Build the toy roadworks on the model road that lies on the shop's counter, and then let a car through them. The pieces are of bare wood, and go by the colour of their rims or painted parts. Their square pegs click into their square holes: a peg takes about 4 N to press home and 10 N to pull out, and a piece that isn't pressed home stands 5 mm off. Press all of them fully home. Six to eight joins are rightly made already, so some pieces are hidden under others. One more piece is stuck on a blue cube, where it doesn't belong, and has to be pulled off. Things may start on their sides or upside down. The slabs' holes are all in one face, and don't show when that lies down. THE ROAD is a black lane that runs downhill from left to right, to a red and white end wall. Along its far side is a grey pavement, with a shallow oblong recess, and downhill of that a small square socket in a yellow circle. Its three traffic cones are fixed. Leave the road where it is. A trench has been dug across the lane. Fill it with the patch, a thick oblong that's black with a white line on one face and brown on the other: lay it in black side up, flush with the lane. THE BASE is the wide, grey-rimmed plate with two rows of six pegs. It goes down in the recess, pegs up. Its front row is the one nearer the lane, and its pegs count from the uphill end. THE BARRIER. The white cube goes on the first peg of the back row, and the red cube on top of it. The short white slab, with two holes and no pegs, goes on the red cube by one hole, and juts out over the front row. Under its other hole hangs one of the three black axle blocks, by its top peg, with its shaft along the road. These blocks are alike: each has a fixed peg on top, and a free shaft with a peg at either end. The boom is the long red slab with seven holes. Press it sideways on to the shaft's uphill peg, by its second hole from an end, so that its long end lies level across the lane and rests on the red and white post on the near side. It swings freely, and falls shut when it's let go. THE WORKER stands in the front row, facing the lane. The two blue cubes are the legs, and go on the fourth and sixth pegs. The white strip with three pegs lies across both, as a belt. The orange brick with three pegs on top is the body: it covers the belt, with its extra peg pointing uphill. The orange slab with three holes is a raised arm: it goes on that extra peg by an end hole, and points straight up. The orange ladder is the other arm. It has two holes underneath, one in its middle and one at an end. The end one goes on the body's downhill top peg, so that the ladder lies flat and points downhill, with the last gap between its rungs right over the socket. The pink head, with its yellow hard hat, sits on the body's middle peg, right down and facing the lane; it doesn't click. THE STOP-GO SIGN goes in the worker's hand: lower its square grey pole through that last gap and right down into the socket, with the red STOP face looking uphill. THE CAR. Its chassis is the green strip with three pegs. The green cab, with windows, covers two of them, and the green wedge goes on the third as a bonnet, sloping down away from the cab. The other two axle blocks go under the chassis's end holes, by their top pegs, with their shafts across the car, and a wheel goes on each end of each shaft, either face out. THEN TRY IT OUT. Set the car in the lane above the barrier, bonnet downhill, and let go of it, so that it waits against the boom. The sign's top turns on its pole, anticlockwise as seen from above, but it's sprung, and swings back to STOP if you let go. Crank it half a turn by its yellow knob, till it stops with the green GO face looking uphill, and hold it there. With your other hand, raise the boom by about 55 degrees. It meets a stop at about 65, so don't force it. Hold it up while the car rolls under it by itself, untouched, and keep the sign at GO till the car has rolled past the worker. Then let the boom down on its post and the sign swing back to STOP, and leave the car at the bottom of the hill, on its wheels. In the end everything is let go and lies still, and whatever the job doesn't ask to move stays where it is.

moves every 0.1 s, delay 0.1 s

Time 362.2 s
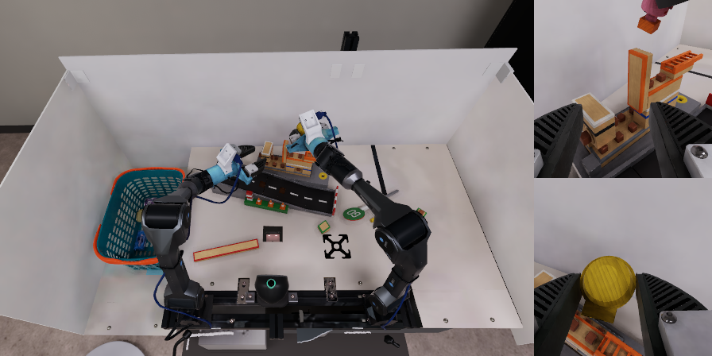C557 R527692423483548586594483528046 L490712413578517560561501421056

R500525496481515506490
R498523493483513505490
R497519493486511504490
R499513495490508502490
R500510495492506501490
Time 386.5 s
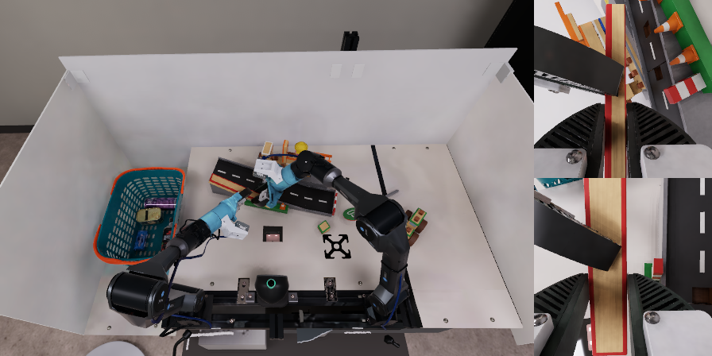C557 R485721374434575499514514598031 L481717376558533574455589495016

hold
hold
hold
hold
R500500501500500500519
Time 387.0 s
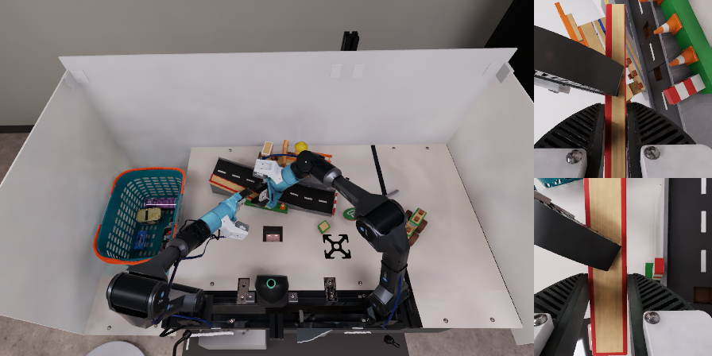C557 R485721373434575499515515598031 L481717376558534574455589495016

R500500501500500500519
R500500501500500500516
L500497502
L501495503
L501495502
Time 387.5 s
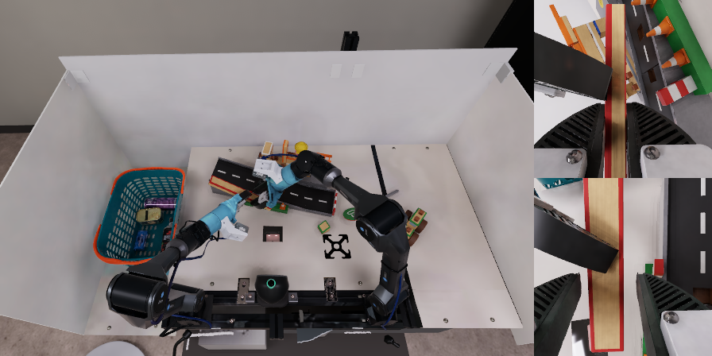C557 R484721374434575499515515598048 L480719375558535574454589493015

L501495502
L501495502
L501496502
L501496502
L501498501
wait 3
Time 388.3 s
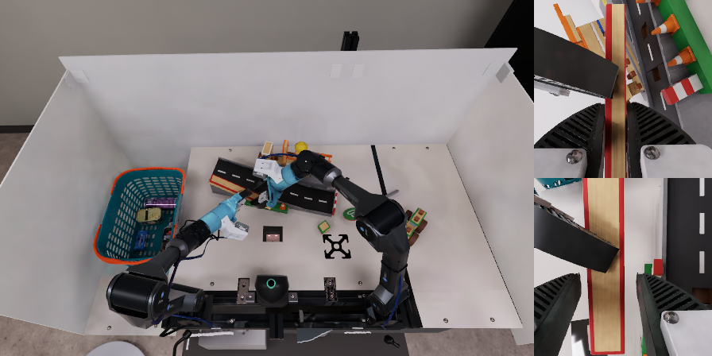C557 R484721374434575499515514598048 L481718376558534574454589495015

R507494500500500500511
R513486500500500500511
R517476509502505500507
R517468517504509500500
R513472517504510499500
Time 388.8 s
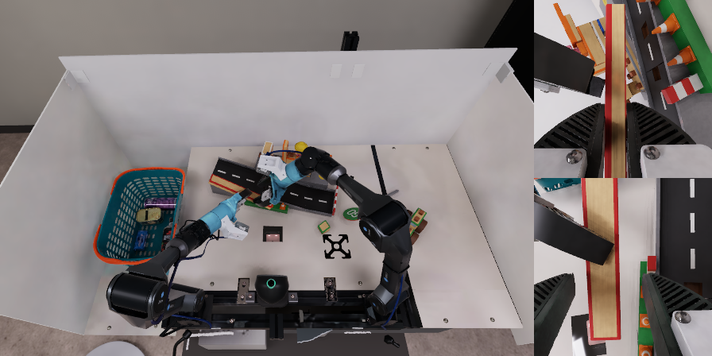C557 R488716376433574501517514598059 L480718376558534574455589495015

R515475523505513498500 L496500509497496498490
R518478527506515498500 L493499518494492496490
R517481527506515498500 L492499521493490495490
R520480531508517498500 L489500525490487494490
R522479535508519499500 L488501528489486493490
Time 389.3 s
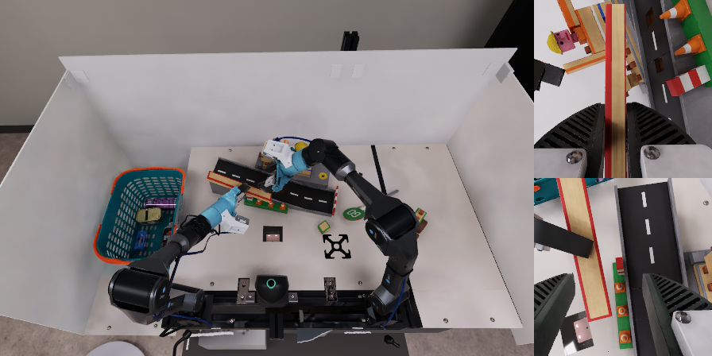C557 R493707384436575517533508594059 L479716381554535577459590488015

R520483531508517499500 L489501524490488493490
R522483533508517500500 L489501524490487492490
R525482534509518500500 L489501525489486492490
R523484530508516500500 L490501522490487493490
R526483532510517500500 L490501521489487492490
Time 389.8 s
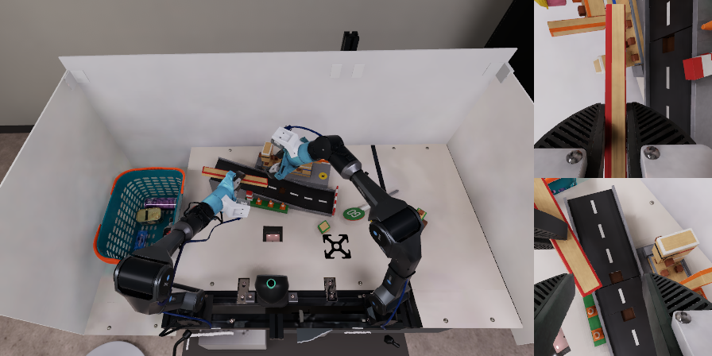C557 R501701396443574536553500585059 L474715392543539581472591471015

R528482533511518500500 L490501521489486491490
R526483530510516500500 L491501519490487492490
R529485530510516501500 L492502518491487492490
R532486530510516501500 L492502519490487491490
R529487528510515501500 L493502517491488492490
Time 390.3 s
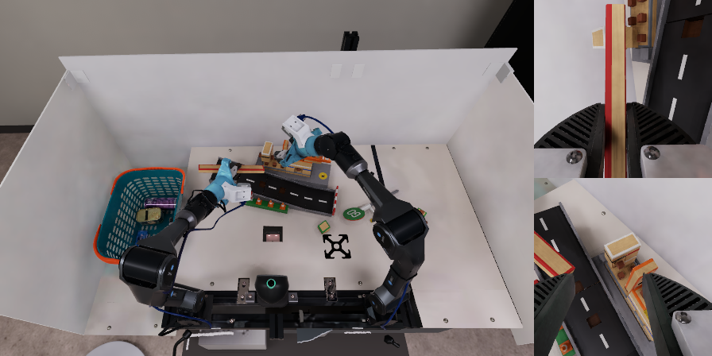C557 R511696407453569555570491571059 L471715401533544583489589457015

R531486528511515500500 L492501516491487491490
R533485528513515500500 L493501515491487492490
R531486525512514500500 L494502514491488492490
R533484526514513501500 L494502514490487491490
R535482526516513501500 L495502513490486490490
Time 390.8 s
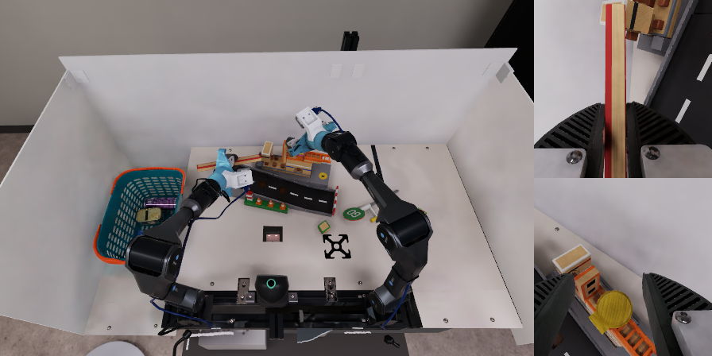C557 R523692418465560572583484554059 L468715408525550583508584447015

R531483523515511501500 L495502511491488491490
R531481522518509502500 L496503511490487489490
R532479521521508502500 L497504512489486488490
R524482516517505502500 L498504508491489491490
R514485508518498502500 L500504507491488491490
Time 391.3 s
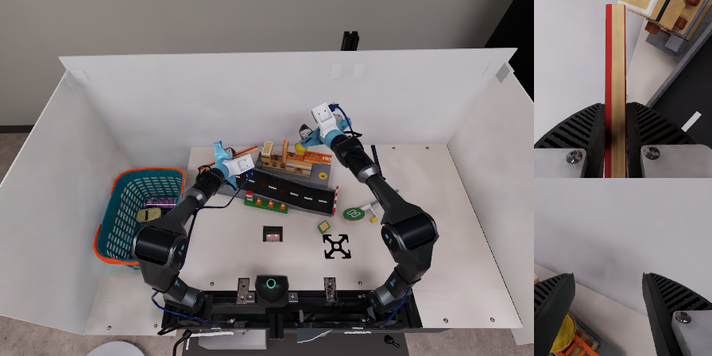C557 R537687428477543587590476536059 L466715414517556581531575442015

R507489502520492502500 L500505508490486489490
R499495494517488504500 L501506509488484487490
R492500490511486503500 L500504505491489491490
R482508480506481504500 L502505504491488490490
R475515472502478504500 L504506503491488490490
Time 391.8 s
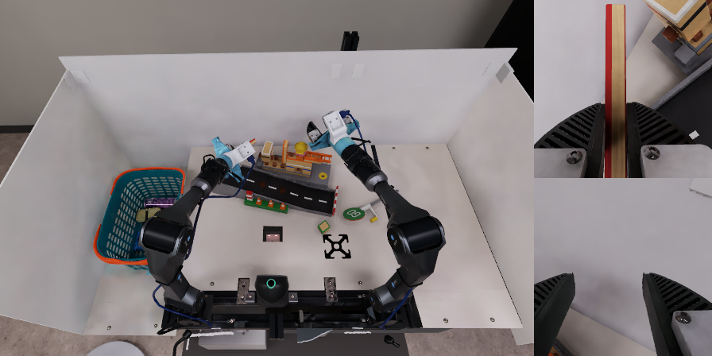C557 R540686428468525591588474539059 L466717418512563576552562441015

R472521465498477504500 L505507504489486488490
R476518469497481504500 L504507501491488490490
R478518467494482504500 L505507500491488490490
R479520465492482504500 L506508500490488490490
R481519467492484504500 L506507500491489491490
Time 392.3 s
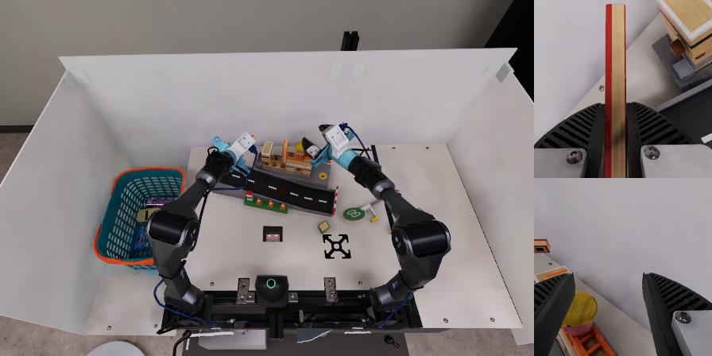C557 R533693418445525580578481560059 L468719420509570571570546445015

R481522464490484503500 L508508498490488490490
R483522461489485503500 L509509497489487489490
R486519466490487503500 L508508497491489491490
R488517468490488502500 L510511496489488490490
R490515471491489502500 L511512495488487490490
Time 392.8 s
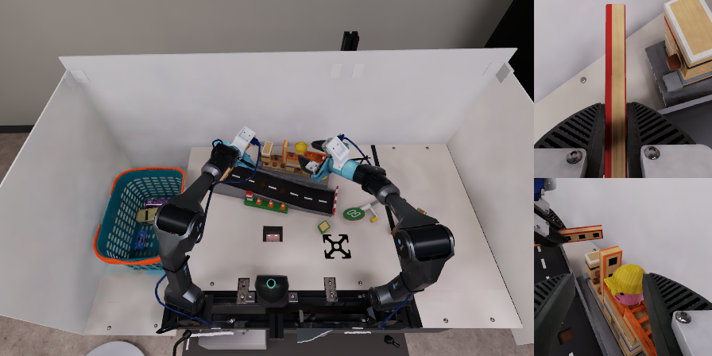C557 R528701405431532565566492575059 L471723421508577563583529453015

R492511477493492501500 L509510495490489492490
R494508484495494501500 L510510493491489492490
R496505490497497500500 L510510493491490492490
R497503492498497500500 L510510494491490492490
R497503493 L507507494493493495490
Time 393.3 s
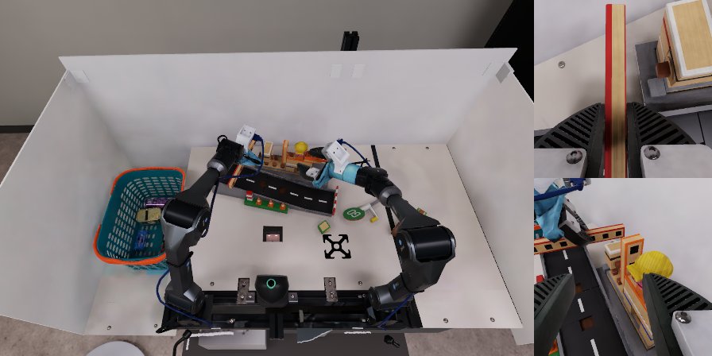C557 R526703400426535558561498579059 L475727420509583555593513465015

R497503493 L506506494494494497490
R497502494 L506505494494495497490
R498502496 L506505494494495497490
R499501498 L506506494494494496490
L506506494494494496490
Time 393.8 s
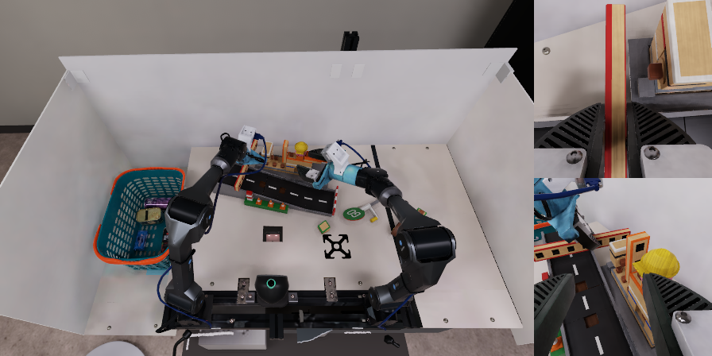C557 R526704399425535556560499580059 L478730419510586550596505472015

L505505494495496497490
L503502495497498499490
L501500495
L500499496
L500499496
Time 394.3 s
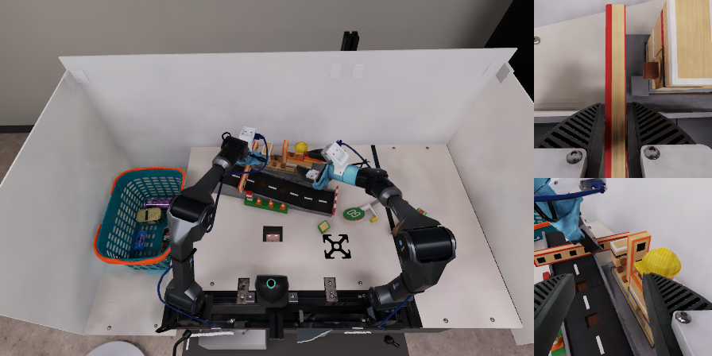C557 R525704398425535556560499580059 L480731419511588547597501476015

L500499496
L500499497
L499498498
L499498499
L499498500
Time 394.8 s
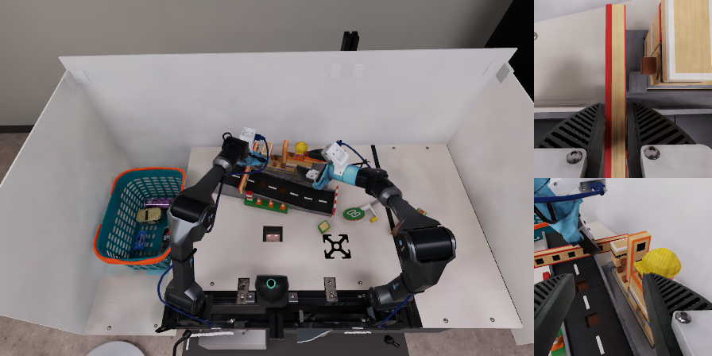C557 R525704398425535556560499580059 L480732418511588546597500476015

L499498501
L499498501
L500498500
L499498500
hold
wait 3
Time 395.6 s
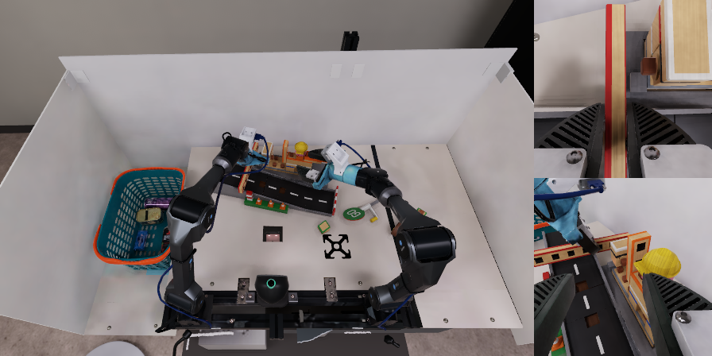C557 R525704398425535556560499580059 L480731418511588546597501476015

L503501500
L506502499
L506502499
L508502499
L508502499
L506502499
L504503500
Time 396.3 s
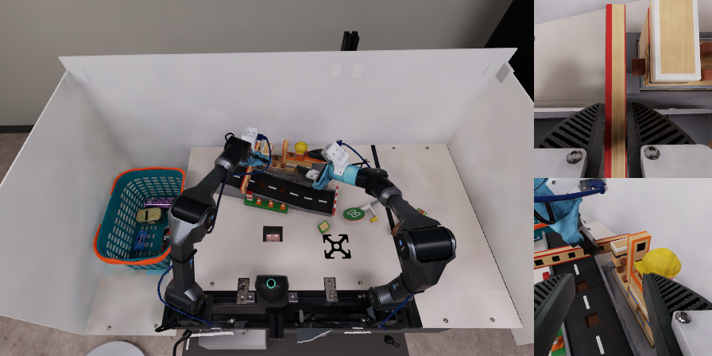C557 R525704398425535556560499580059 L482731417511588547597501476015

L502504500
L501504500
L501505500
L501505500
L501504500
L500503500
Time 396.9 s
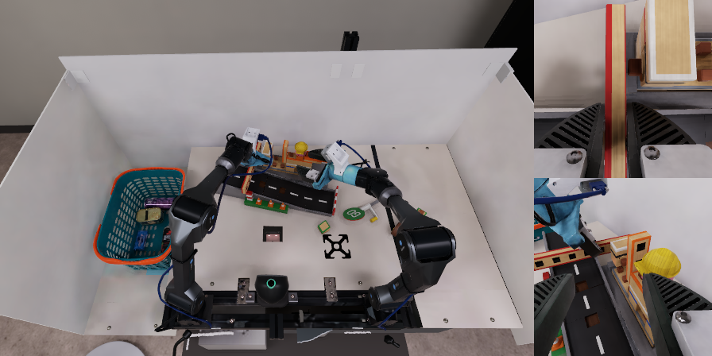C557 R525704398425535556560499580059 L483731417511588546597501476015

hold
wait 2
L502500500
L504500500
L505500499
L505500498
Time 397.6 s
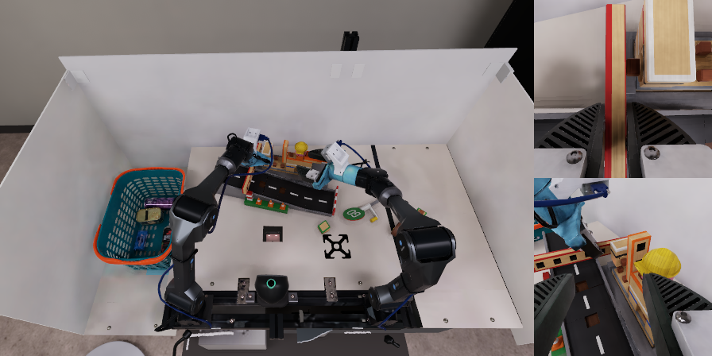C557 R525704398425535556560499580059 L483732417511588546597501477015

L504500498
L504500499
L502500500
hold
hold
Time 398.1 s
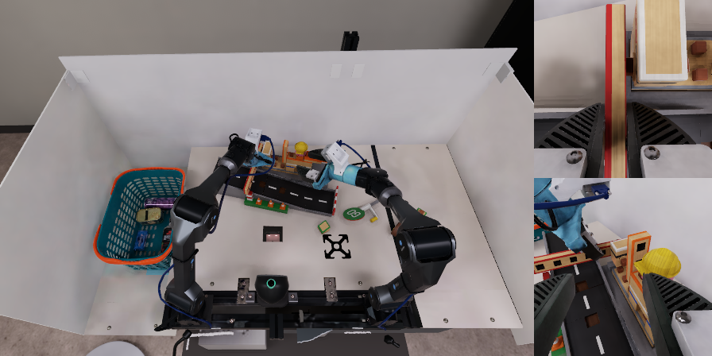C557 R525704398425535556560499580059 L485732417511588546597501476015

hold
L505501498500501499490
L509502496
L513502495499502499490
L517503493498502498490
L519504492498503498490
L523505490498504498490
L526505489498505497490
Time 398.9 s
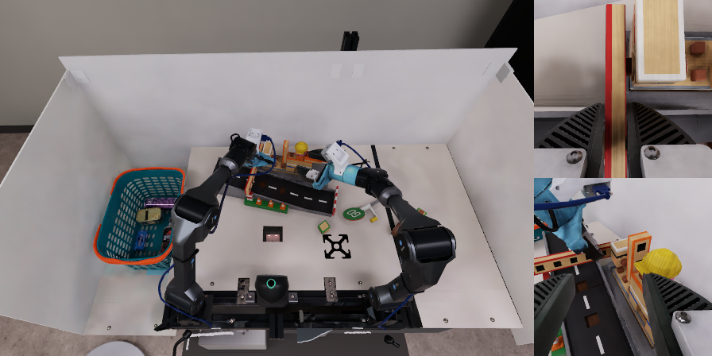C557 R525704398425535556560499580059 L485732416510588546597500477015

L529506487498505497490
L527506488498505497490
L524506489498505498490
L518505492499505499490
L513503494499504499490
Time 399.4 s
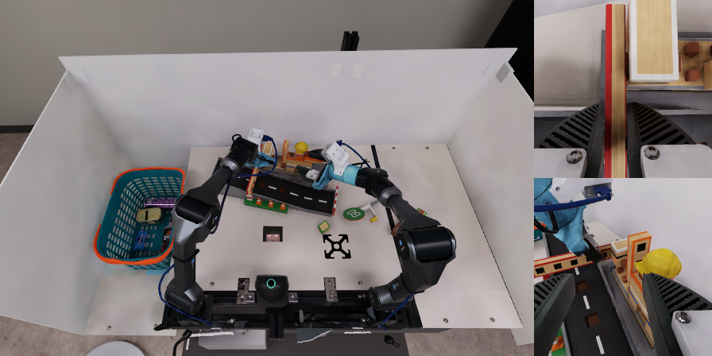C557 R525704398425535556560499580059 L487732416511588546598500478015

L509503496499503500490
L510503496500503500490
L507502497
L505502498500502500490
L503501499
L501501500500501501490
L498500501
L497500501
L498500501
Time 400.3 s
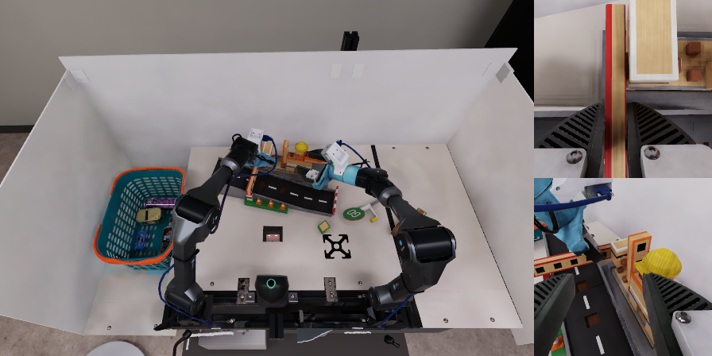C557 R525704398425535556560499580059 L486732416510588546597500478015

hold
hold
hold
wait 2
L500501500503500499490
L502502500505500499490
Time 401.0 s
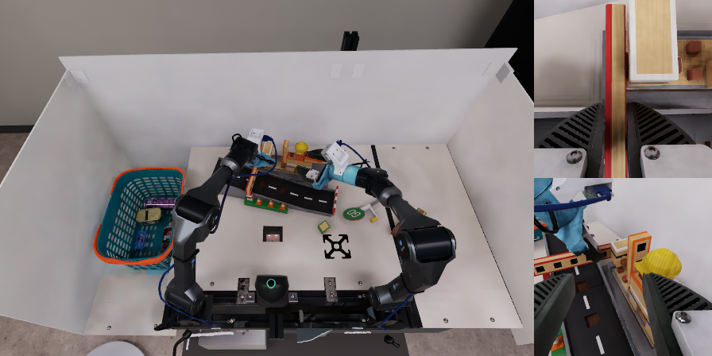C557 R525704398425535556560499580059 L486732416510588546597501476015

L502501500504500498490
hold
hold
hold
hold
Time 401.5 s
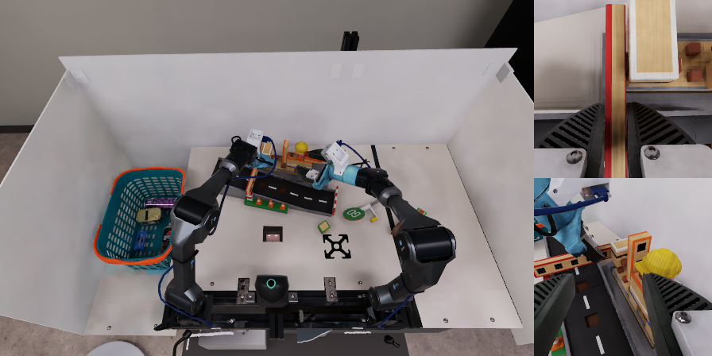C557 R525704398425535556560499580059 L486732416511587548597501476015

L500500500501500500519
L500500500501500500519
L500500500500500500515
hold
hold
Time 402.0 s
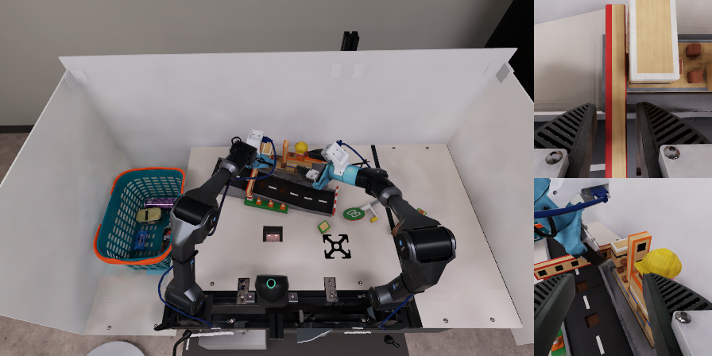C557 R525704398425535556560499580059 L486732417512586549597501476032

hold
hold
hold
hold
hold
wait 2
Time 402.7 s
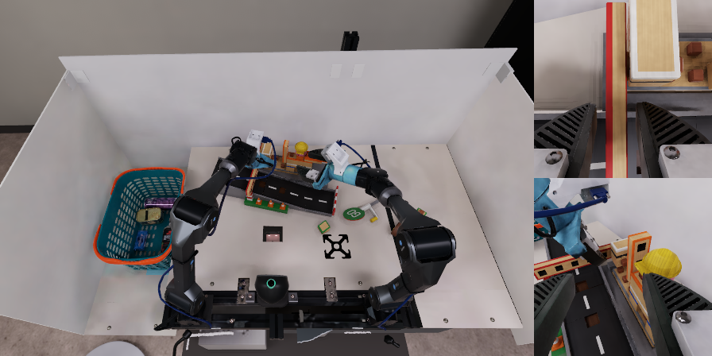C557 R525704398425535556560499580059 L486732416511586549597501476032

hold
hold
R511503500504500496468 L500492497
R522507499507500491468 L499483495
R533510497511499486481 L496470492
R539512495513499483500 L494461490
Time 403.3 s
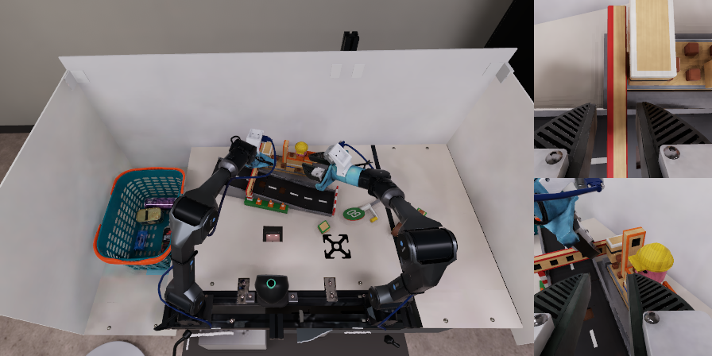C557 R530705398427537558560493580030 L486729416511587549597501477032

R530509495511498487500 L495469491
R526508494510498488500 L487474488501500500500
R525507493509497488500 L479477484502499500500
R527507491510498487500 L473478481502498500500
R528509490510498486500 L469478479501497500500
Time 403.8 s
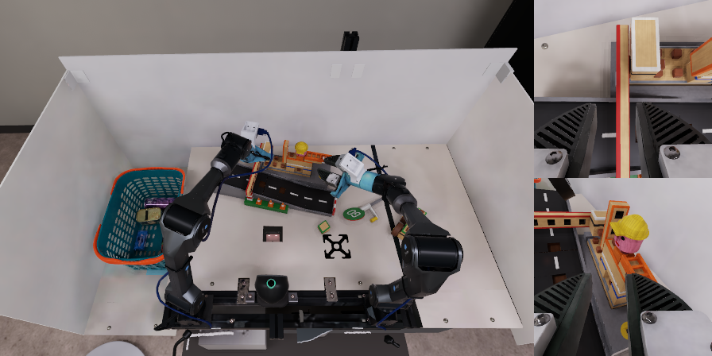C557 R543708396433540562555472578028 L483715411512585552597500477032

R527509488510497485500 L468479478501497500500
R526509488510497486500 L469481477501497500500
R526510487510497486500 L470483475501498500500
R525511485510497486500 L470484473501498500500
R524511485510497486500 L471485473501498501500
